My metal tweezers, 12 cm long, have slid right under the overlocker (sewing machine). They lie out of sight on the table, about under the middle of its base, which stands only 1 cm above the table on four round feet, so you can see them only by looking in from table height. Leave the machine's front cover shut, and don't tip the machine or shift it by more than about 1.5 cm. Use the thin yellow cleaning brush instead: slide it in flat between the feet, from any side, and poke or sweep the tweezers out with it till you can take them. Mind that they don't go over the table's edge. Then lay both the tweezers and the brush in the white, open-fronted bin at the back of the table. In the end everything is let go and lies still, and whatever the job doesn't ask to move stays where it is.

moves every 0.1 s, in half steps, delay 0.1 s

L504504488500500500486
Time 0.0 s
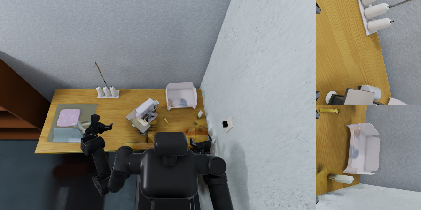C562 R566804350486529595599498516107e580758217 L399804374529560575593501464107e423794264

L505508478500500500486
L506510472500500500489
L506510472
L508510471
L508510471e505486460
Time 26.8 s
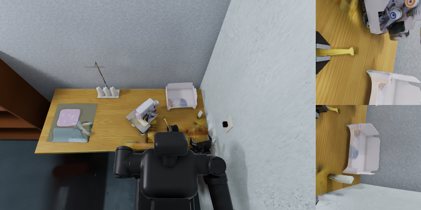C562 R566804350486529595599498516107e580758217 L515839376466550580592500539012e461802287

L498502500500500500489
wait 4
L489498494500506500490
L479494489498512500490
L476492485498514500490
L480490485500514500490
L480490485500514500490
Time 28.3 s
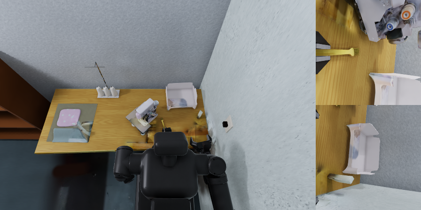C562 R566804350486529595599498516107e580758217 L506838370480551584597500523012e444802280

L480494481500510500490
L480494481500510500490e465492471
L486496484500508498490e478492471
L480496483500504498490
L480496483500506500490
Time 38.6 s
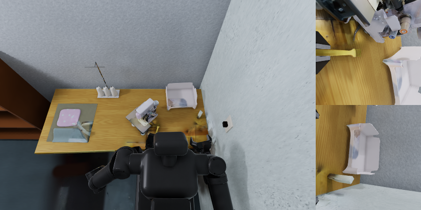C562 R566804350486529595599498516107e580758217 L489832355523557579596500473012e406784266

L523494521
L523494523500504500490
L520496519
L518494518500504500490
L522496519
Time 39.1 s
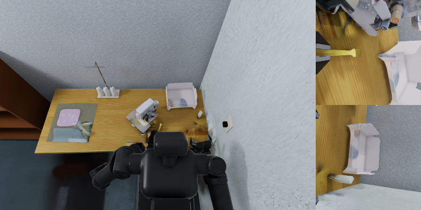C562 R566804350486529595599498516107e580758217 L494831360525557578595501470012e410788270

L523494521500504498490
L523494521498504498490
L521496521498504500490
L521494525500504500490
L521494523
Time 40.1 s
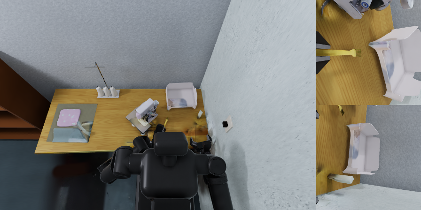C562 R566804350486529595599498516107e580758217 L504829369530558576593500463012e419795279

L519494525500502500490
L521494523
L521494523500504500490
L520496519
L520498519
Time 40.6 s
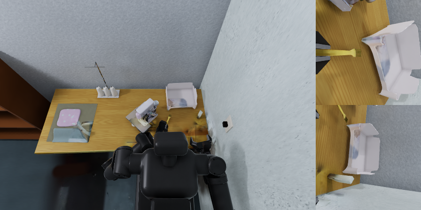C562 R566804350486529595599498516107e580758217 L509827375531558576592500462012e425797285

L522498519
L521496521
L521496523
L521498523500502500490
L521498523
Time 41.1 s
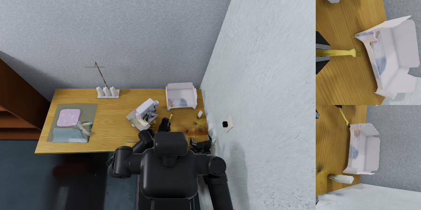C562 R566804350486529595599498516107e580758217 L514826380531558576592500461012e430799289

L523496521
L522496517
L520498519
L520498521500502500490
L521496523
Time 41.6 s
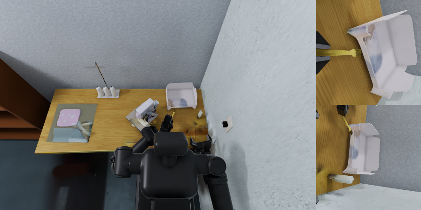C562 R566804350486529595599498516107e580758217 L519826385532558575592500461012e435800294

L521498523
L523498521
L521498521
L521496523500502500490
L518498520e504492533
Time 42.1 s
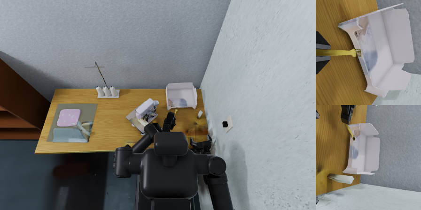C562 R566804350486529595599498516107e580758217 L524825391533557575592500460012e440800300

L520496521e504492535
L517498522
L521496525500502500490
L521498525
L519496525
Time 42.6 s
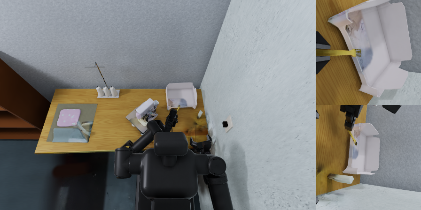C562 R566804350486529595599498516107e580758217 L528824396533558575591500459012e443798307

L519498523e506488533
L521498523e503486537
L514498520500502500490
L512498520
L513498524
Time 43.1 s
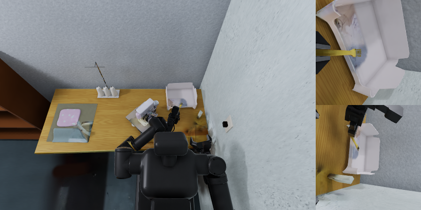C562 R566804350486529595599498516107e580758217 L532824401534558574591500459012e446796314

L515498528
L515498528502502500490e504484535
L515498528e501480536
L512498530
L515498528
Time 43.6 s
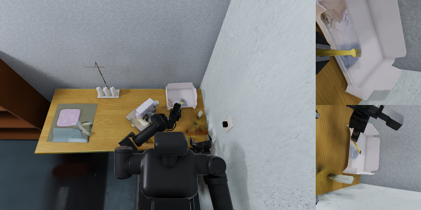C562 R566804350486529595599498516107e580758217 L535824408535557574591500458012e448793320

L512498518
L508500519e499484526
L509502523500502500490e498480532
L506502531
L508502529
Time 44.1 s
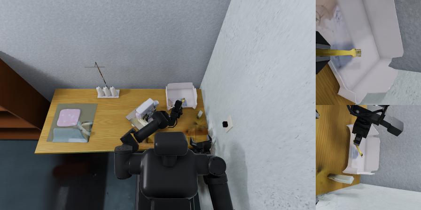C562 R566804350486529595599498516107e580758217 L538824413535557574590500457012e450789326

L510502530
L508502529500502500490
L509502527e504478529
L509504527e504476529
L506508529
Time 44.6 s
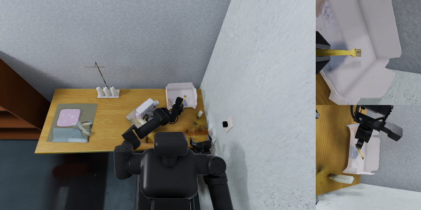C562 R566804350486529595599498516107e580758217 L540825420536557573590500456012e453786331

L509510523
L510508519
L508506519
L506506517e505480521
L506504515e503480521
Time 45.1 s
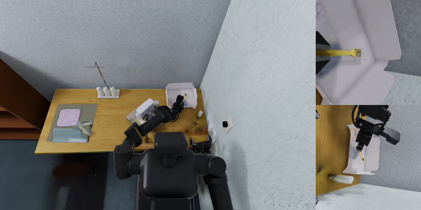C562 R566804350486529595599498516107e580758217 L542827425536558573590499456012e456783334

L502506516
L504508513
L507506509
L505506509
L505506509e502484514
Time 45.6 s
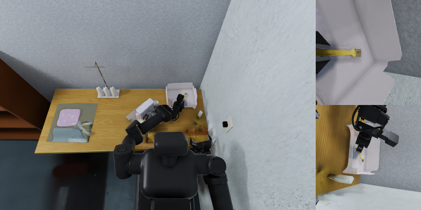C562 R566804350486529595599498516107e580758217 L543829429536558574590500456012e458780337

L503506508e502484516
L498504512500502502490
L501506508
L505504507
L505504507
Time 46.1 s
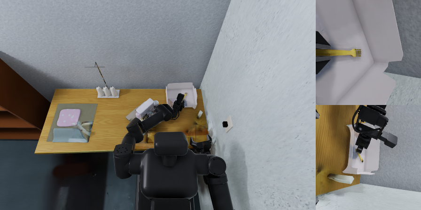C562 R566804350486529595599498516107e580758217 L544830430536558573590500456012e459777339

L503504508
L503504508
L505506509e509486511
L505504509e506484513
L501502506
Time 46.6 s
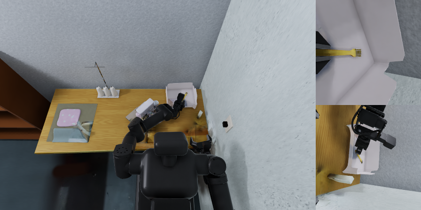C562 R566804350486529595599498516107e580758217 L544832432536558573590499456012e461776340

hold
hold
hold
L500500500500500500514
L500500500500500500514
L500500500500500500512
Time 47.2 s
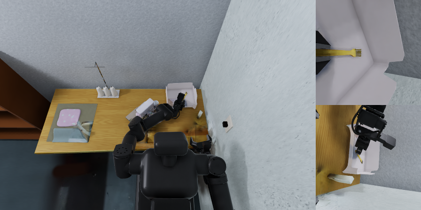C562 R566804350486529595599498516107e580758217 L545832433536558573590500456017e461775341

hold
hold
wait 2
L486472470500494500500
L471446442502490500500
L477460447502492498500
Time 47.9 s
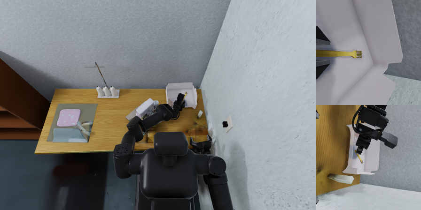C562 R566804350486529595599498516107e580758217 L542828429533558574591501459024e458776340

L487486462500494498500
L488500470500494498500
L485500472500494498500
L485500472500492498500
L487498474500492500500
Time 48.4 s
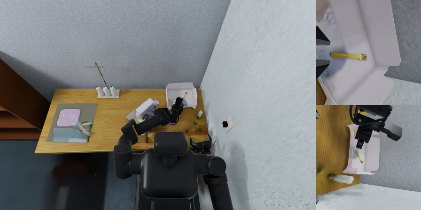C562 R566804350486529595599498516107e580758217 L538825420529557577593500464024e449781336

L487498472500494500500e483506492
L490498483
L488502482502496500500
L484500480502492500500
L483504474500490500500
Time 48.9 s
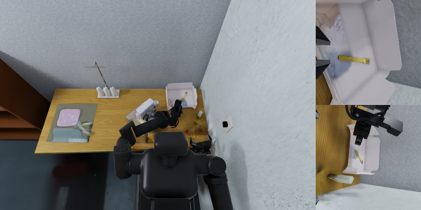C562 R566804350486529595599498516107e580758217 L535824415525556579595500470025e446783334

L481502473500490500500
L481502475500492498500
L481502477502492498500
L482502482502492500500
L484504480502490500500
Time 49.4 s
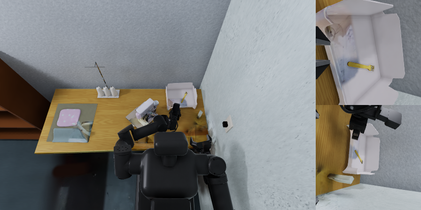C562 R566804350486529595599498516107e580758217 L530825409519556581597500478025e443786329

L480504479502486500500e493506489
L479506477500486500500e494508487
L479506479502486500500
L482504484502488500500
L480506481502488500500
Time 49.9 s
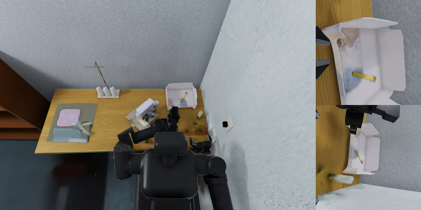C562 R566804350486529595599498516107e580758217 L525826405509554584599501489025e442788326

L478504483502486500500
L476508481500484500500
L476506481502484500500
L480504481502486498500
L480504481502488498500
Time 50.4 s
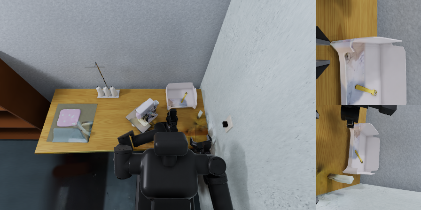C562 R566804350486529595599498516107e580758217 L519827401497553585600501503025e442791322

L476504481502486500500
L474506481502484500500e506518467
L476508481502486500500e509520463
L478508481500486500500
L476506483500484500500
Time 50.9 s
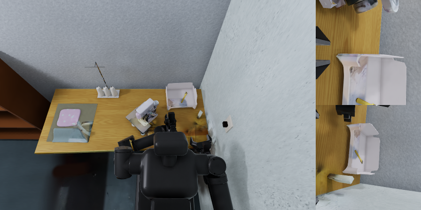C562 R566804350486529595599498516107e580758217 L514829396487551585599501515025e443795315

L478504483502484498500
L476506483502484500500e511518461
L474508483502484500500e516520456
L478508483500486500500
L478506485500486500500
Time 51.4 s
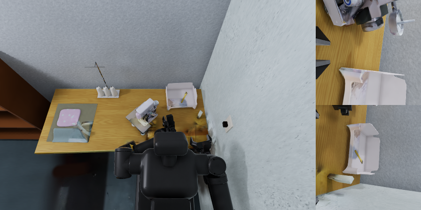C562 R566804350486529595599498516107e580758217 L508830392475549583596501528025e445798308

L476504485502486500500
L474508483502484500500e516514458
L474510483500484500500e521516450
L476512481498484500500
L472508484500486500500
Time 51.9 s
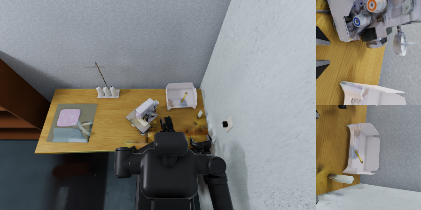C562 R566804350486529595599498516107e580758217 L502831388465548580592500540025e448800300

L474508485502488500500
L472508484502488502500e516508458
L474508486500488502500e520508452
L476510483498488498500
L479506487500490500500
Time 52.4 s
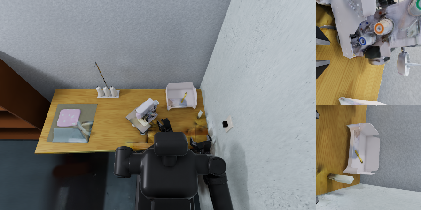C562 R566804350486529595599498516107e580758217 L496833385457547577587500549025e451802293

L481504489500490500500
L487502494500494500500e518502472
L487502494502494502500e520502468
L485506488500492500500
L485506492500492500500
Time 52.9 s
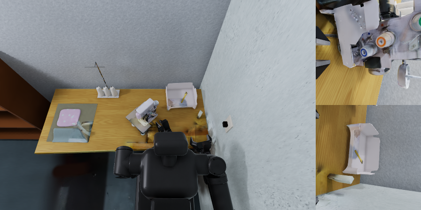C562 R566804350486529595599498516107e580758217 L493833383452546574584500554025e453802288

L485504494500492500500
L487504494500494502500e515500480
L487504494500494502500e515500478
L489506491498494500500
L489504494500494500500
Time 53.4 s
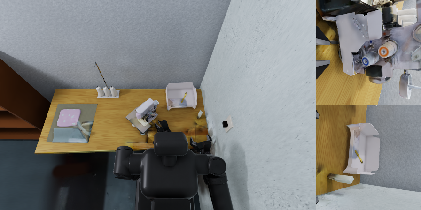C562 R566804350486529595599498516107e580758217 L491834381448546572581500558025e456803285

L489502494
L489502494500494500500
L487502494500494502500e512500483
L487502494502494502500e514500484
L489506491
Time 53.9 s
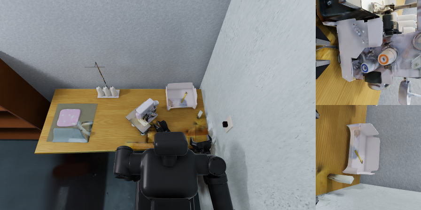C562 R566804350486529595599498516107e580758217 L489834380445546570579500562025e457803283

L489504494500494500500
L488502496
L492502497
L494502497
L496500499
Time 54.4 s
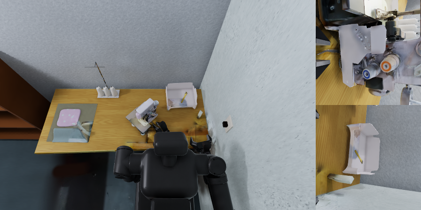C562 R566804350486529595599498516107e580758217 L487835379443546569577500564025e458802282

L496500499
L496500499
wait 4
L496502501500498500494
L496504503500498500494
L495504507500498500495
L497502508
L497504510
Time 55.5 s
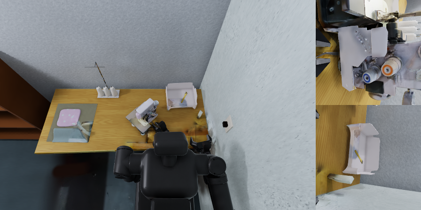C562 R566804350486529595599498516107e580758217 L485836379442545567576501565019e458802282

L497504508
L495504507500498500500
L495504507
L497504508
L497504508500498498500
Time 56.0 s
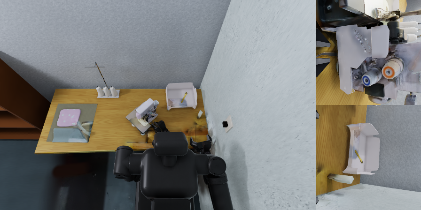C562 R566804350486529595599498516107e580758217 L484837381441545567575501566019e458802283

L497504508
L499504510
L497504508500498498500
L497502508
L497502508500498500500
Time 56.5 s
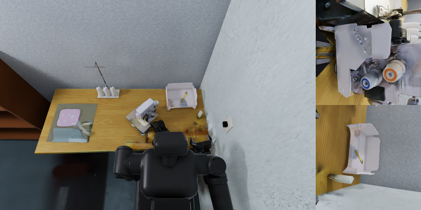C562 R566804350486529595599498516107e580758217 L483839382440546566574501567019e458802284

L495504509
L497502506500498498500
L497500506
L499500506
L497500508
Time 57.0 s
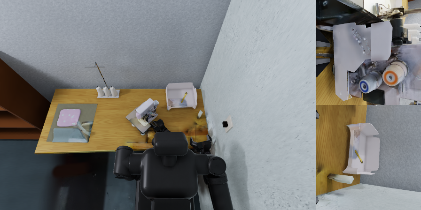C562 R566804350486529595599498516107e580758217 L481839383439546565573501568019e459802285

L497500508500498500500
L497500506502498500481
L499500504502500500481
L502500502500500500490
hold
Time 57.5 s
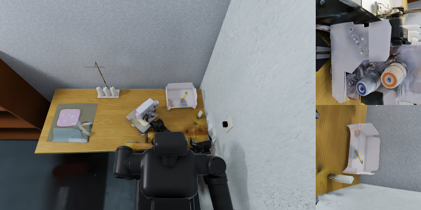C562 R566804350486529595599498516107e580758217 L480839384438545564572500569005e459802285

L504500502
L504500502
L500500500
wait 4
L507500489
L513498479
L513498477
L513498477500502498496
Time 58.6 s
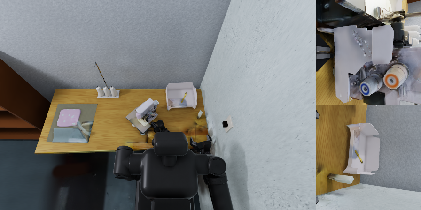C562 R566804350486529595599498516107e580758217 L481839382438545564572501569005e459802284

L515498476
L516498472500504500496
L518498472
L516498472500504500496
L517498474502506500496
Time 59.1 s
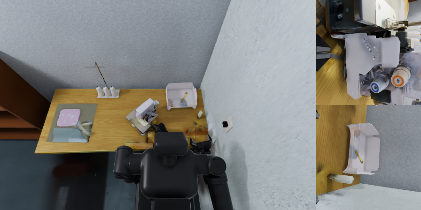C562 R566804350486529595599498516107e580758217 L485839376440546566574500567005e458802279

L517498474
L515500480500504500496e509498475
L515498480500508500496e506496472
L517498476500510500496
L517498476500512500496
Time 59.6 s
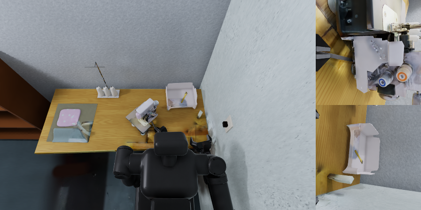C562 R566804350486529595599498516107e580758217 L488839370444545569578500563005e458802274

L521498479500512500496
L519498478500510500496
L514498486500508500496
L521486497500518500496
L531474506498530500496e472498486
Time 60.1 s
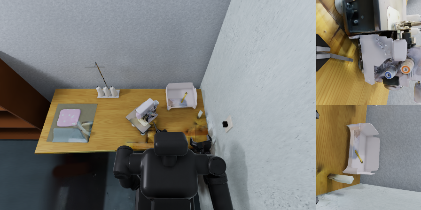C562 R566804350486529595599498516107e580758217 L493838366451546574584500555005e455802271

L536464515498536498496e467498494
L532460518498536498496
L516472514500520498496
L505486507
L504498501
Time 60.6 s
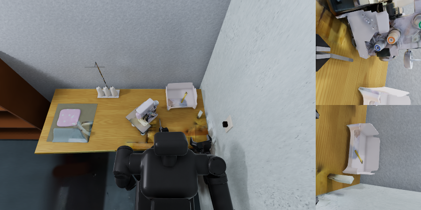C562 R566804350486529595599498516107e580758217 L499832369471547583594500533005e448801271

hold
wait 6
L509498507500506500496
L518494514500510500496
L522492519500512502496
L524492519500512500496
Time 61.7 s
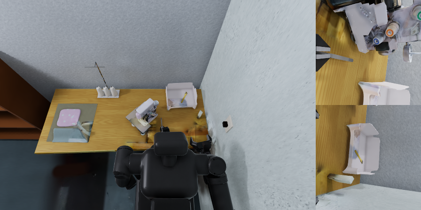C562 R566804350486529595599498516107e580758217 L502831371475547584596500529005e448802272

L524492519500512500496
L520492517500512500496
L522492517500512500496e488502529
L522492517500512500496e488502533
L522490519500512500496
